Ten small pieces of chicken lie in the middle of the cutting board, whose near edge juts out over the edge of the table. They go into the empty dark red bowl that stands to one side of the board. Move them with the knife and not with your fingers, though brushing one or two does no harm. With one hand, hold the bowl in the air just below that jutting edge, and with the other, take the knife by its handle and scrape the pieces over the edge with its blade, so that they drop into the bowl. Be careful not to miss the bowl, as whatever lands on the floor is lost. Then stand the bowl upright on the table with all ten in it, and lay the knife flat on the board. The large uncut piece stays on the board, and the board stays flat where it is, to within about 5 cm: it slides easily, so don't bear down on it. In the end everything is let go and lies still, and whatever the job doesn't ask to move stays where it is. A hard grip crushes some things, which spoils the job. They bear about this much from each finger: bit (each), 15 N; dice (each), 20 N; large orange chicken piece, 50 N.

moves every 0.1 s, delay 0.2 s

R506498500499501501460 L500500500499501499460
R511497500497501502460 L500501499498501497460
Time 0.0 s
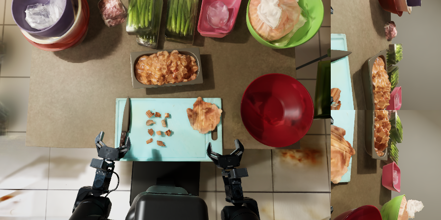C586 R561707240487525596599502512106e572665105 L450709245517525595598498483107e427666112

R522493501495503502460e525490501 L501501498497503494460e472494506
R531490501494504503472e533487502 L501503498495504492472e463491508
R532489501493502503484 L501505497493506492485
R535490501492504503493 L501504496493506491493
R535489502493504502500e526489504 L500503497493506492500
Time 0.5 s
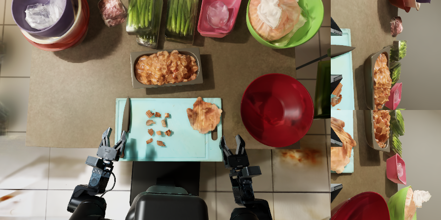C586 R572704240490535593599511506051e580661106 L450710244526530592596484478054e418664115

R537489503494505502500e532487506 L500505497492506492500e476493509
R535493501492503502500 L500504497491506493500e473492511
R537493501492504503500 L500507495490507495500
R539492502493505502500 L500505495490507496500
R539493503493505502500 L500506495489507497500
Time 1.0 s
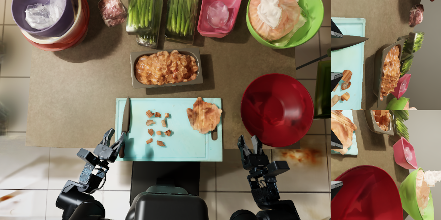C586 R587701240493547588598520497050e590657108 L451713242539539583590467473053e409661118

R539495503492505503500e529487513 L500506496489507500500
R539495503492505503500e529484514 L499506497489506503500
R539498501491504503500 L500505497490505505500
R539498501491504503500 L500504497490504507500
R539499501492505504500 L501504497490503508500e476498524
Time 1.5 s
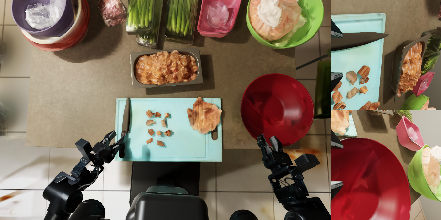C586 R607699240496560580595528484050e604652115 L451718238548557567587459472053e397659127

R538500501492505504500 L501503498491502509500e477499526
R538502501491505504500 L501504497492501510500
R537502502491505504500 L501503499493501510500
R537503501491506504500 L502503498493500510500
R537504501490506505500 L502503499493499511500
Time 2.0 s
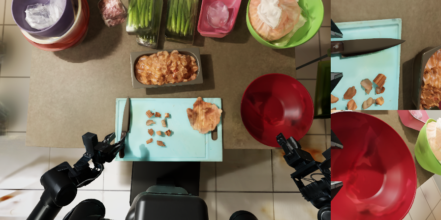C586 R624699240496571571590533472050e615646123 L450721236539574555592468478053e388660138

R537505501490505505500 L503502498493499511500
R537505501491505505500 L502502499493499511500
R533506501492505505500 L502503499494498509500
R528506501493504504500 L502503499496498508500
R522505501494503503500 L502502498496499506500
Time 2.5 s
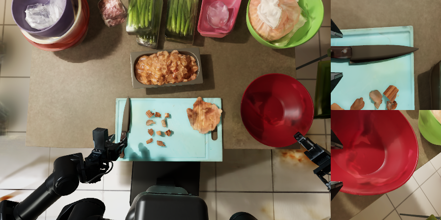C586 R644702240494582557583536457050e625639135 L450723235518588544598487486053e379661157

R513503501496502501500 L502501499498500503500
R510503501497501501500 L500501501499500503500
R510503500497502502500 L500501499498499504500
R511503500497502502500 L501501500498499504500
R509503500 L501501500498499503500
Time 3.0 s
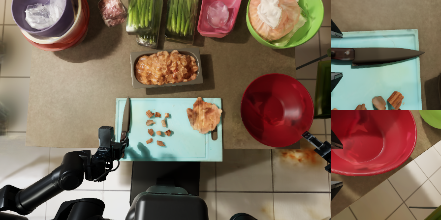C586 R650704240493585551580536451050e629636142 L450724234510591541599494489053e377660167

R508502501498501501500 Le500503507
R508502500498502501500 L500500500499500502500e501504506
R507502500498501501500 L500501499499499503500
R507502499498501501500 L501500500499499502500
R505501501
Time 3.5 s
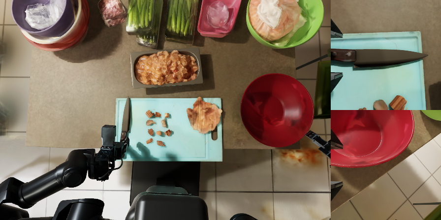C586 R655705240492587548578536448050e631635146 L450724233505592538600499491053e376660172

R502500501
hold
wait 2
R499509505500500500490 L500510500500500500492
R498518510500500500490 L500519499500500500492
R498514506499500500493 L501514497499500500495
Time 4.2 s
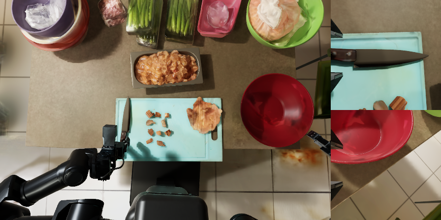C586 R656706241492588548577536447048e632635148 L450725234503592538600500492051e377662173

R499512506 L501512498
R500513508 L500513500
R498514507 L501514498
R500509503 L501508498
R500507503 L501503499e499498501
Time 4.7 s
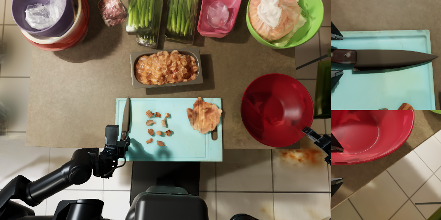C586 R655713245492588547577536447040e633636152 L450733233503593538600501492046e378665172

R500508503
R499508503
R500508503
R500507503
R500508503
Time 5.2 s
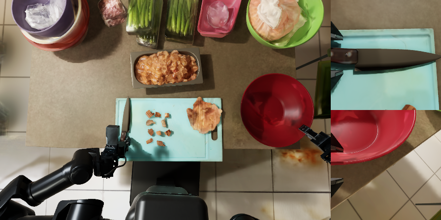C586 R655716247492588547577536447040e633636154 L450734233503593537600500492046e378665172

R501506502
R500504500
hold
hold
hold
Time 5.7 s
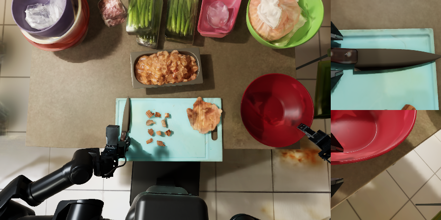C586 R655718248492588547577536447040e634636156 L450734233503593537600500492046e378665172

hold
R500500500500500500460 L500499500500501500460
R500499500500500500460 L500499500500501500460
R500499500500500500474 L500499500500500500466
R500499500500500500493 L500499499500500500474
R501500499499500500495 L501499499500500500474
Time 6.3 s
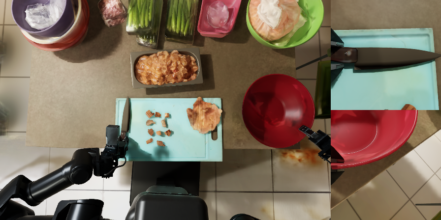C586 R655718248492588548577536447005e634636156 L450734233503593537600500491027e378665172

R501500499499500500495 L501499500500500500474
R501497499500500500495 L501496500
R501493499 L500493500
R500482500 L499485500
R499472502 L499478500
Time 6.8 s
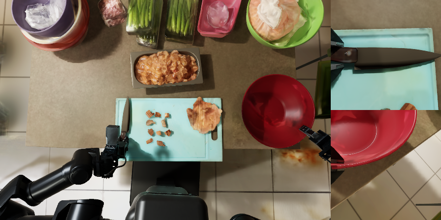C586 R655718247492588547577535447005e634636156 L450732233503593537600500491027e378664172

R499479505 L500486501
R500490506 L500496501
R498495504 Le498496502
R498495504
R499495505
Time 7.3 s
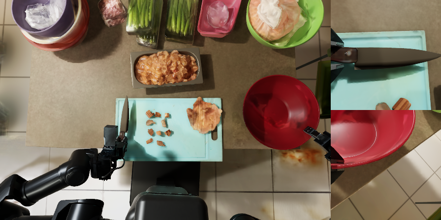C586 R655712247492588546577534446005e633636154 L450727233503593537600500491027e376661174

R498495505
R499497503
R500498502
hold
hold
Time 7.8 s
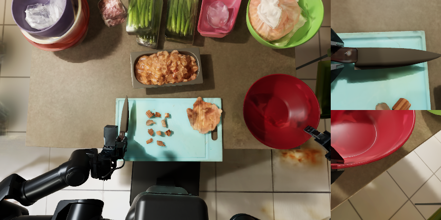C586 R655711248492588547577536447005e633636154 L450727233503593537600500491027e376660175

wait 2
R497500492500499500495 L500497501502503501490
R495499483500498500495 L500495501503505503490
R494500472501496501495 L500494501504508505490
R493499466502494502495 L501492503505510505490
R493500465502495502495 L501491503505510505490
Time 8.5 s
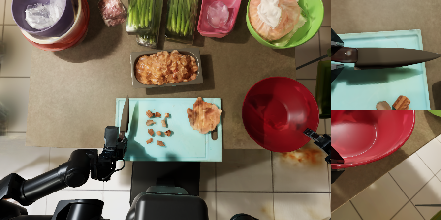C586 R653710242489587548579537451005e632636149 L450725233502591541599505484027e375659176

R493499467502494502495 L501492504506510505490
R491500465501492502495 L502493505506510505490
R492499466501492501495 L502493504505510505490
R490500466500491500495 L503495509505510506490
R489500465500490500495 L504498512506510506490
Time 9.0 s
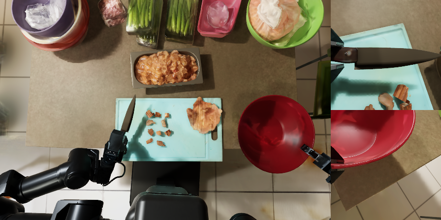C586 R649710226480585548583541462005e627637137 L451722235502587549594515469027e375657179

R488500465499490500495 L505498516507509504490
R487502465499490499495 L505499514506509505490
R485503465499488500495 L505499515505510505490
R485505465499489500495 L506499516505510504490
R484509465499490500495 L505499516506509505490
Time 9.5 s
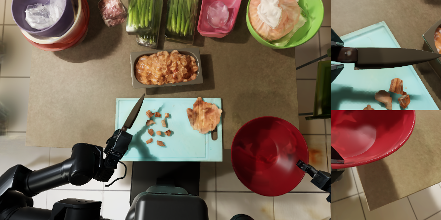C586 R642710208470585544589541481005e619633126 L453721242504582558583530453027e378664183

R482511464499490500495 L506499514506509505490
R482512465498490500495 L506499514506510505490
R482514467498491501495 L505499514506510505490
R481517468498492501495 L505500514505510505490
R481518469498492501495 L506499513505509505490
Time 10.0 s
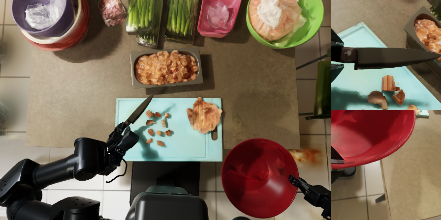C586 R636713194464585538592540497005e611628118 L455721249507576565571542444027e381669187

R481519471499493501495 L506499514506509505490
R481521472499495501495 L507499513506510505490e499493513
R480521473499495501495 L506499511505510505490e497489514
R480522474499496501495 L504499513505511506490
R480523474 L505500513505511506490
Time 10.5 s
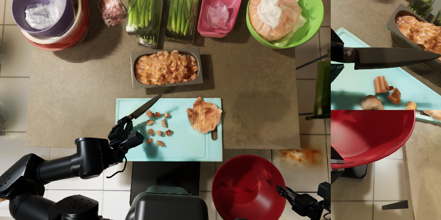C586 R627723181459585532591540509005e605626113 L458720256512569571556555437027e382669192

R481523475 L505500512505510505490
R479524479 L504500511505510505490
R478525481 L504500512506510506490
R478525483 L504501511505509506490
R476525489 L505502511505510506490
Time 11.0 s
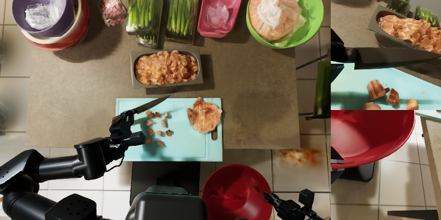C586 R617735169458585531591540512005e600629109 L461720264520562576535568435027e380664197

R474526494 L504501513506510506490
R472525497e492517495 L503502511505509506490
R471522504e494518497 L503502512505509506490
R469520511 L503501513505510506490
R470518513 L502501513505510506490
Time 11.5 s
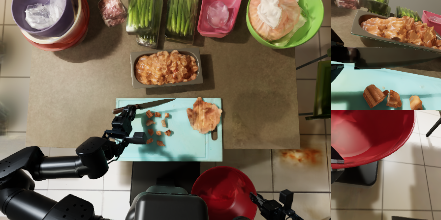C586 R607747166458586530591540511005e597634107 L463720270527557577518576438027e380661200

R470516516 L502502513505509506490
R469514519 L502502514505509506490
R469511521 L502501514505509505490
R468509520 L500506511504507504490
R467508521 L500511508503505504490
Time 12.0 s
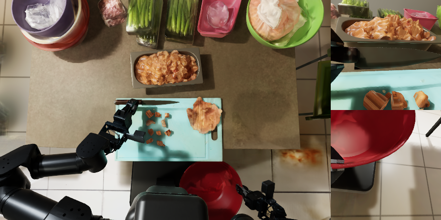C586 R592756174459586530591540510005e596644108 L466719277537552577497583445027e379658202

R467506521 L501513506503505504490
R466504520 L502513502502503502490
R464503518 L499515499
R464502517 L501515498
R463500514 L501512498
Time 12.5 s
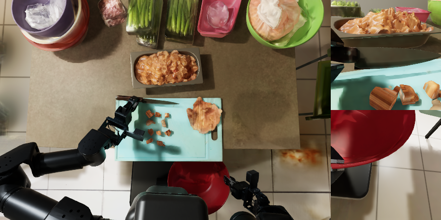C586 R579760183459586530591540510005e596652109 L466725279540551576490585449027e380659203

R461499511 L501508498
R460498509 L500507499
R461497506 L501505500
R460496505 L501502500
R461496503
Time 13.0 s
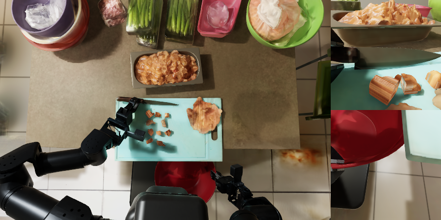C586 R560760188459586530591540511005e592660110 L466729278540551576490585449027e381661203

R460495503
R461495502
R462494501
R475495501
R479496501
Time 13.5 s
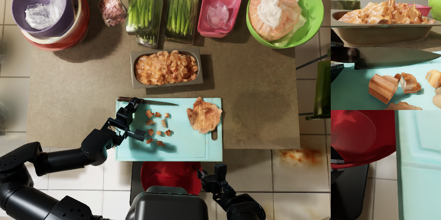C586 R544759189459586530591540511005e586665110 L467729278540551576490585449027e381661203

R481497501
R479496501
R484496501
R487496501e502503502
R488497501e504503503
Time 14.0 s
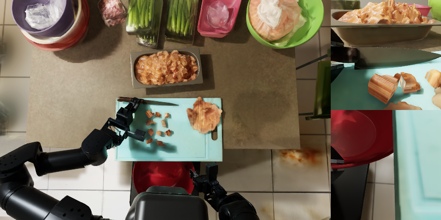C586 R534758189458586530591541511005e583667110 L467729278540551576490585449027e381661203

R489497500
R490498499
R490498500
R490498501
R493498500
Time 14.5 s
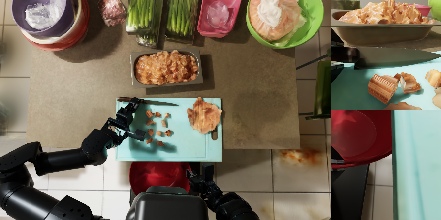C586 R531758190458586530591541511005e583668110 L467729278540551576490585449027e381661203

R496498500
R498498500
R498498500
R498498500
R498498500
R498499500
hold
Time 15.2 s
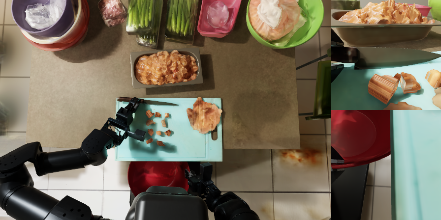C586 R529757190458585531591541511005e582669110 L467729278540551576490585449027e381661203

hold
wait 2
L500500495
L499500490
L500501479
L499501472
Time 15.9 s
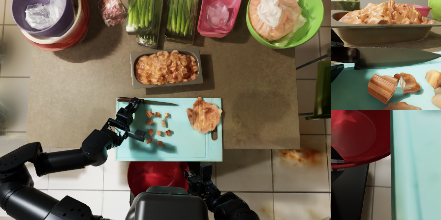C586 R529757190458585531591541511005e582669110 L467729278540550577490586449027e381661202

L501502467
L500503467
L501503466
L500503466
L501502466
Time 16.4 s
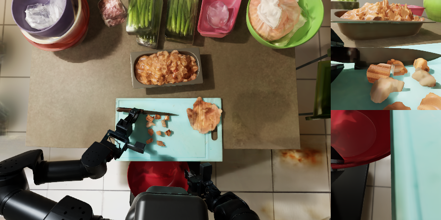C586 R528757190458585531591541511005e582669110 L467729264540550577490586450027e379661198

L500503467
L501503467
L500503466
L500503465
L500503466
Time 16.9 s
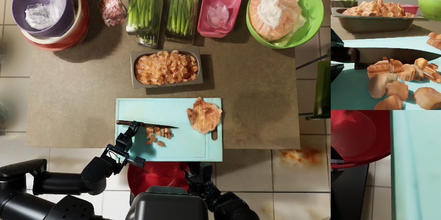C586 R528757190458585531591541511005e582669110 L467729247540549577490586450027e378661192

L501503466e499504483
L501503466e500505483
L500505464497500499490
L501503465
L501502466
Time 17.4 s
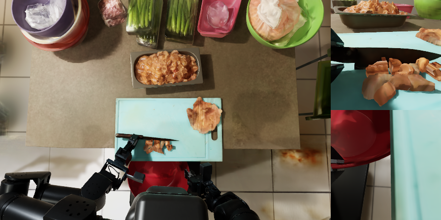C586 R528757190458585531591541511005e582669110 L467729232540549577490586450027e378663186

L502503465
L502503477
L501503480
L501501481
L501503478e502504485
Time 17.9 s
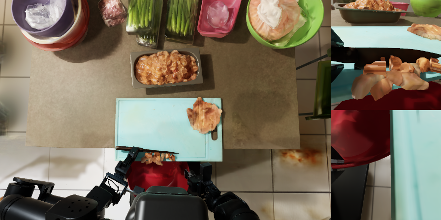C586 R528757190458585531591541511005e582669110 L467729220540549577491586450027e378665181

L501502486e501502487
L499503487
L499501489
L500501489
L501501490
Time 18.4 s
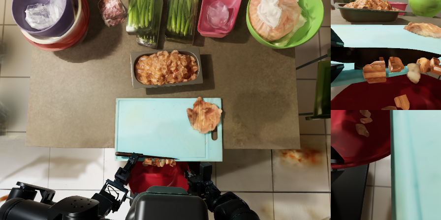C586 R529757190458585531591541511005e582669110 L467729213540550577490586449027e379666177

L501501491
L500501491
L500501491e501500490
L500501493e500500490
L499502495
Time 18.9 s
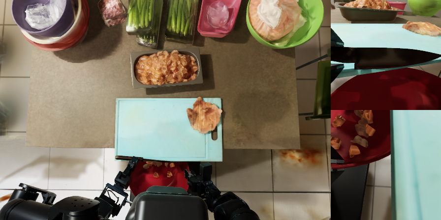C586 R529757190458585531591541511005e582669110 L467729209541550577491586450027e379667176

L499501498
hold
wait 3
R509502500 L500498504
R518503500 L500495509
R531507498 L500493519499499500490
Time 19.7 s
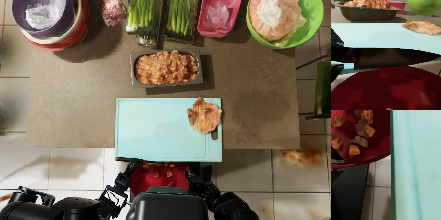C586 R529757190457585531590542511005e583668110 L467729208540551576490585448027e379666174

R537508497 L500495524497499500490
R538508498 L500495526498499499490
R538508497 L499494526498499499490
R539507497 L499495527498499500490
R539507496 L500494527498499500490
